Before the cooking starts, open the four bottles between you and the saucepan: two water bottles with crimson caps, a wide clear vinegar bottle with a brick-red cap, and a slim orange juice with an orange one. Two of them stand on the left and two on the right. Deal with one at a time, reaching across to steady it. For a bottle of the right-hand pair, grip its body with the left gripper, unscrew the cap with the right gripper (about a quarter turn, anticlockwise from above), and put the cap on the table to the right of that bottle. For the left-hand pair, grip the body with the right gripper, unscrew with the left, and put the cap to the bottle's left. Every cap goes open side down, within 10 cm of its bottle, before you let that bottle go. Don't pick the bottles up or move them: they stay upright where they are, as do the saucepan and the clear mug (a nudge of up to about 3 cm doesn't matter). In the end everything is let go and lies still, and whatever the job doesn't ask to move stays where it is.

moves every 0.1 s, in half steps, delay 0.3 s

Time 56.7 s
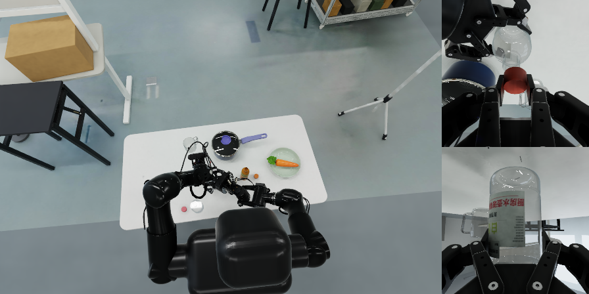C566 R477800337427547550443499418068e579743292 L478774336495594535599500513031e455663286

L470500495500534500490
L470506495500532500490
L473516492500534500490
L473522492500534500490
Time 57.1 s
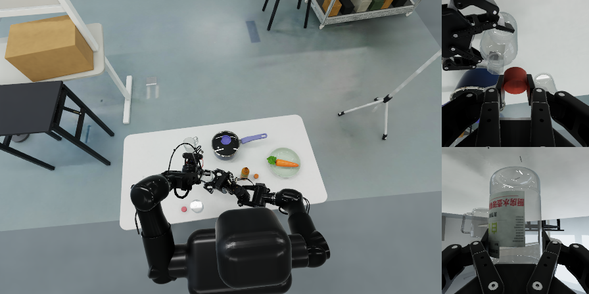C566 R477800337427547550443499418068e579743292 L472772335504593536599501486031e447661284

L476528489499532501490
L478530494499532501490
L479534495500534500490
L479536495500534500490
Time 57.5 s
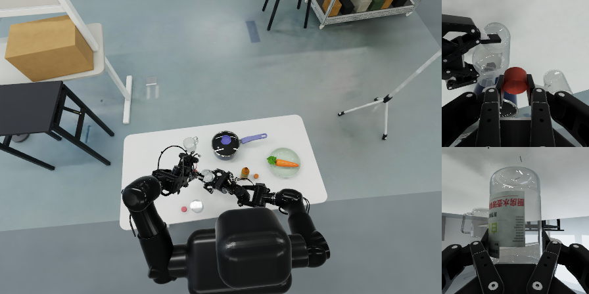C566 R477800337427547550443499418068e579743292 L467776333513593534592501460031e441662283

L482540492499534501490
L485540495499534501490
L486544494497534500490
L489546494499534501490
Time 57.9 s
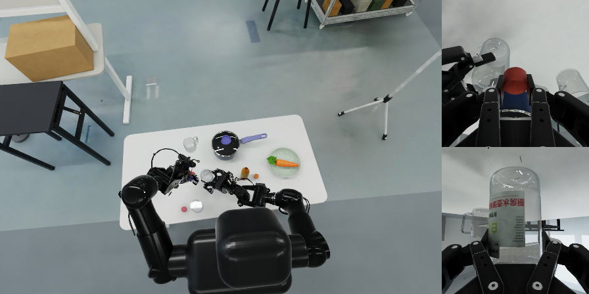C566 R477800337427547550443499418068e579743292 L463782332521593529578502438031e438667286

L490548493499534501490
L493550493497536500490
L496554493499536501490
L499556493499534501490
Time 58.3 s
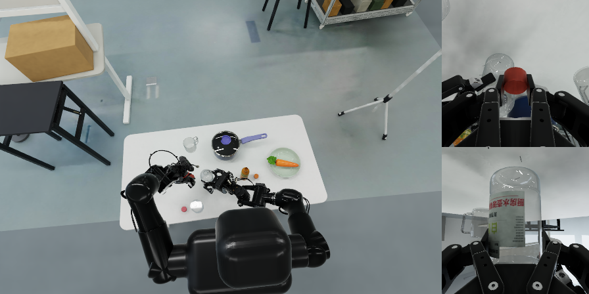C566 R477800337427547550443499418068e579743292 L461790331528593522559502419031e437674289

L507560493497536500490
L512560495497534500490
L509542495499520501490e501546507
L503536494499510501490e494536503
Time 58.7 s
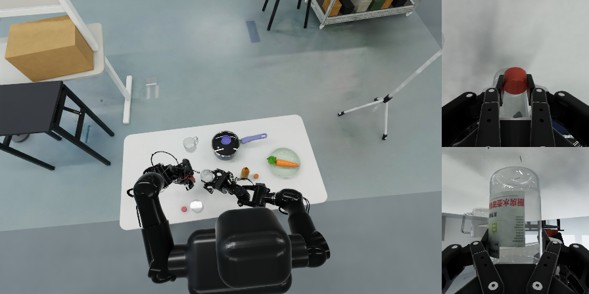C566 R477800337427547550443499418068e579743292 L461801330532594514536501407031e439684293

L503534500500506500490
L503534497
L504526496499504499490
L503522497500506500490
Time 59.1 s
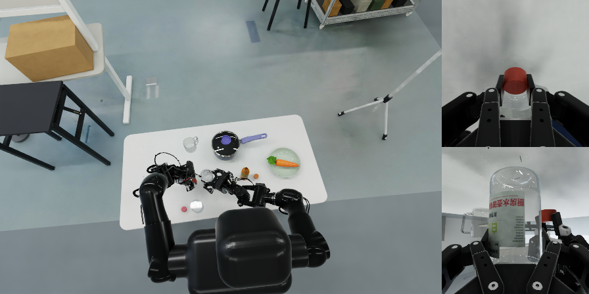C566 R477800337427547550443499418068e579743292 L462809330533594509523501403031e440694295

L501518499
L503516497
L501516499500504500490
L503518500
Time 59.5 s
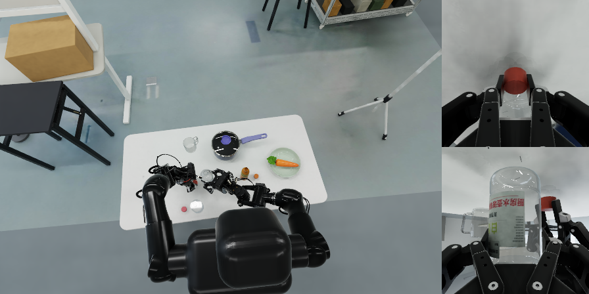C566 R477800337427547550443499418068e579743292 L463814330534594508520501402031e440699295

L501514499e492518497
L501508499e489510497
L496502501
hold
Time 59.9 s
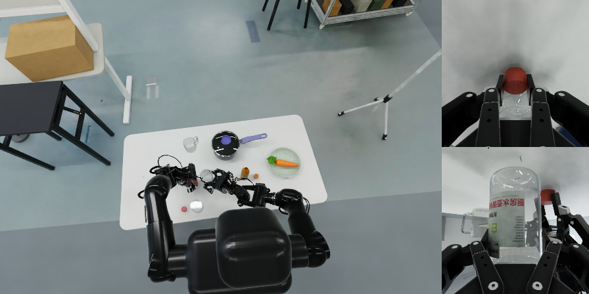C566 R477800337427547550443499418068e579743292 L463817330534594507518501402031e441702295

hold
hold
hold
L500500500500502500526
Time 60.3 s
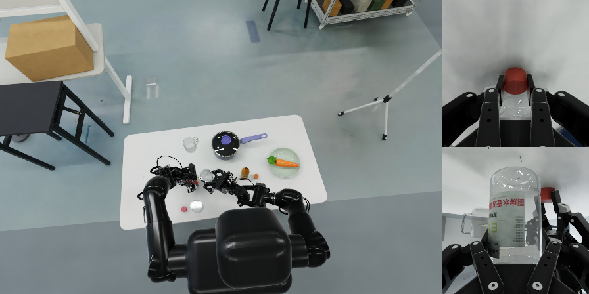C566 R477800337427547550443499418068e579743292 L463817330534594507518501402031e439703295

L500498500500502500526
L501498501500500500521
L501498501500500500505
hold
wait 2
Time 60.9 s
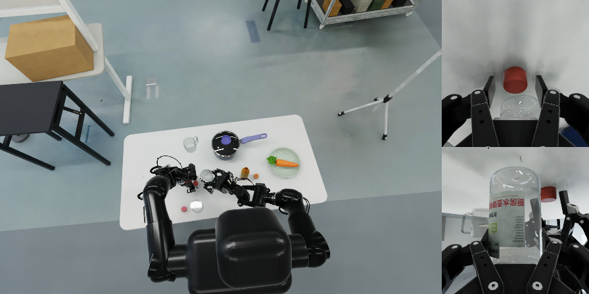C566 R477800337427547550443499418068e579743292 L463817329534594507518501402055e439703295

R501500499500500500520 L500484500
R501500499500500500520 L500472500
R515488489500500500517 L499458501
R525474477 L497452503
R548454475500498500500 L493444504
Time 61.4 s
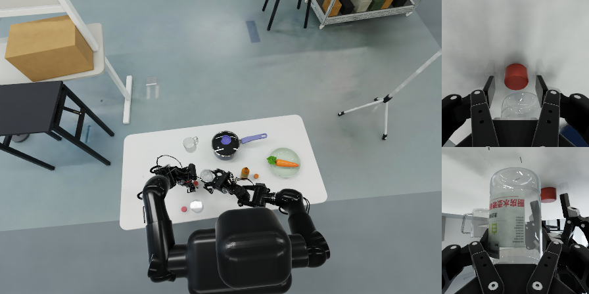C566 R477801337427547550443499418077e580742292 L464815329534594506517500401055e439701295

R560438477501496499500 L491442503
R560434496 L490458501
R554442508501496501500 L490474501
R552446512 L490482498
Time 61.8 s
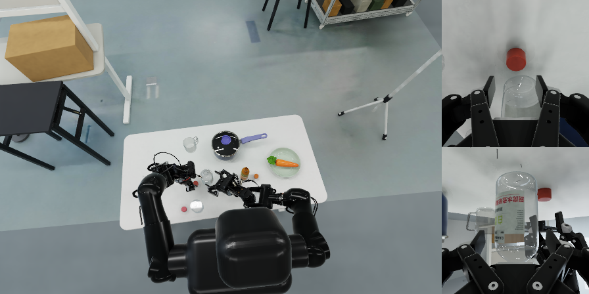C566 R485795333428549549444500417087e588740292 L463806329534594506517500402055e438692294

R555450515504496502500 L490484498
R556454516 L489488500
R556458519 L489492500
R557464518 L490494498
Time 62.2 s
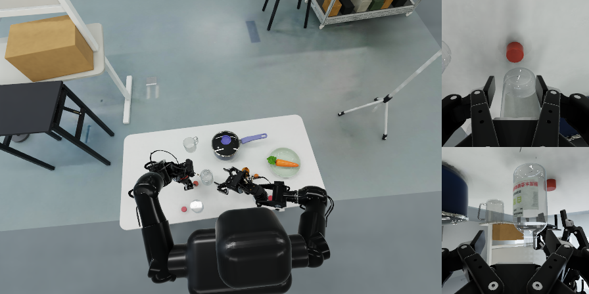C566 R497785334427549548446500416087e602732292 L462800329534594507518501402055e437687293

R563470518503498503500 L489494497
R565472516 L489494497
R566480515 L490496498
R566484512 L490496498
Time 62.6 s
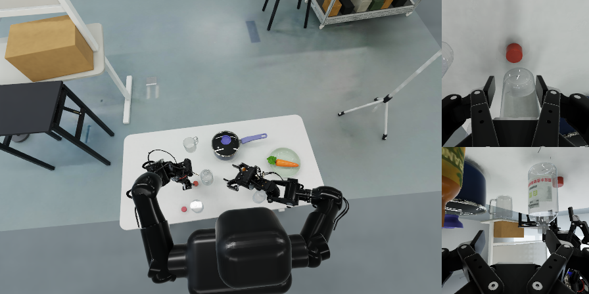C566 R510779337426548547447501415087e613724289 L460798329534594507518501402055e436685292

R566490512 L490496498
R569496512500500503500 L489498500
R570502511 L489498497
R572504510 L489498500
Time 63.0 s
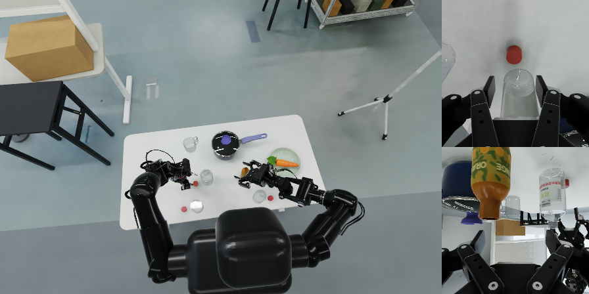C566 R524776339425547547447501415087e621717284 L459797329534594507518501402055e435684292

R569506509500502500500 L489498500
R569510509 L489498500
R569512509500504500500 L489498500
R569514509 L489498500
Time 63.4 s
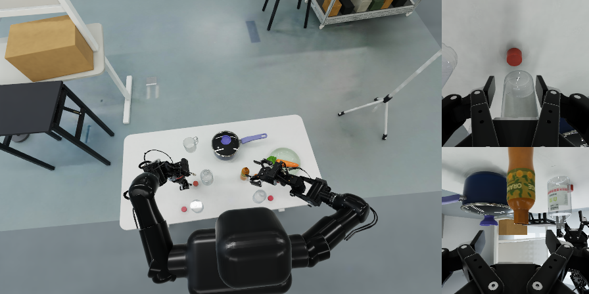C566 R538777342425547547447500415087e627712278 L457797329534594506518500402055e434684292

R562514508500502500500 L489500500
R554512508 L490500501
R539508504500502500500 L492500500
R531506504 L493500498
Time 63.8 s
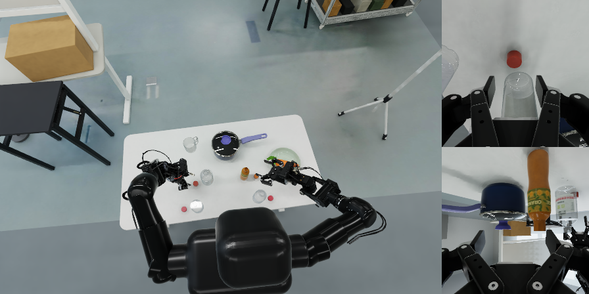C566 R552779343426547548446500416087e630709274 L455796329534594507518500402055e433684291

R524504502 L493500498
R518502502501502501500 L496500498
R514500500 L494500500
R511500500 L494500500
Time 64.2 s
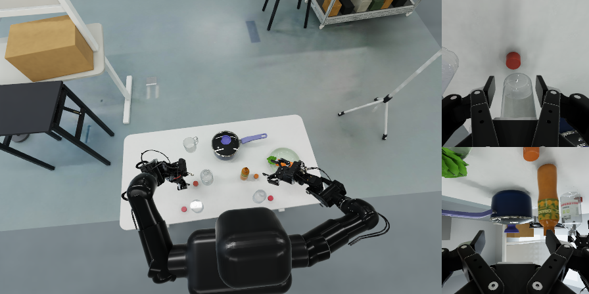C566 R561782345427548549444500417087e631709272 L454796329534594507518501402055e433684291

R513500502 L494502500
R510502502 L496502498
R510502502 L496502498
R504500499 L496500498
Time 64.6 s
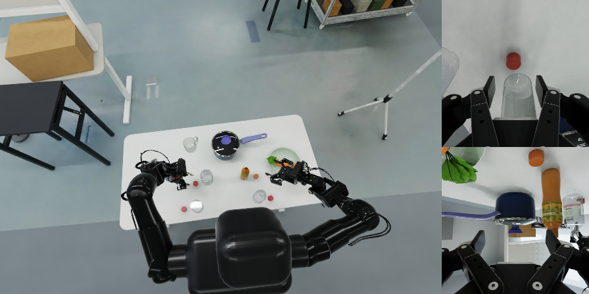C566 R565782345427547550443500418087e631709272 L454796329534594507518501402055e433684291

hold
R496496498
R494496500
R494496500
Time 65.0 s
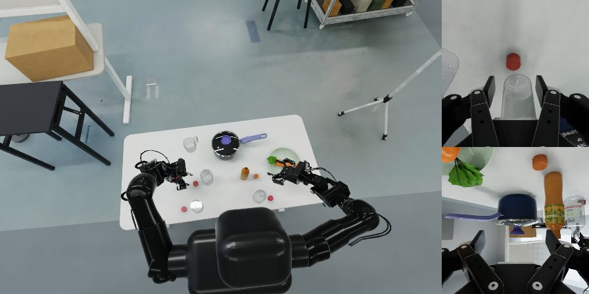C566 R567783345428548550443500418087e631709272 L453796329534594507518501402055e433684291

R494496500
R497498500
hold
hold
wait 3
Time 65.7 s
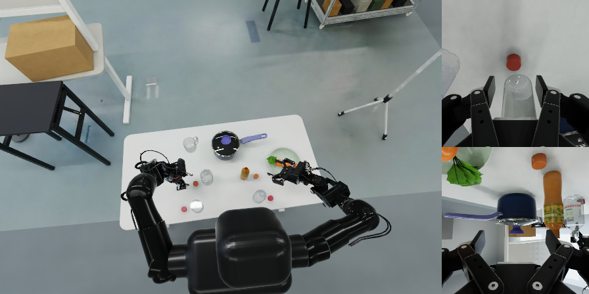C566 R567783345427547550444500417087e631709272 L453796328534594507517501402055e432684291

hold
hold
hold
hold
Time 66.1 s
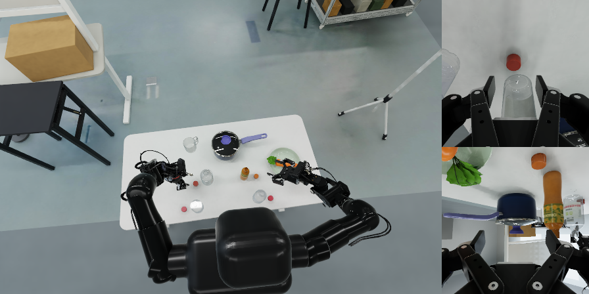C566 R567783345427547550444500417087e631709272 L453796328534594507517501402055e433684291

hold
hold
hold
hold
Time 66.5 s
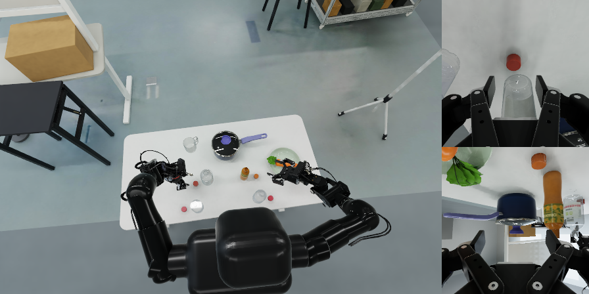C566 R567783345427547550444500417087e631709272 L453796328534594507517501402055e433684291

done
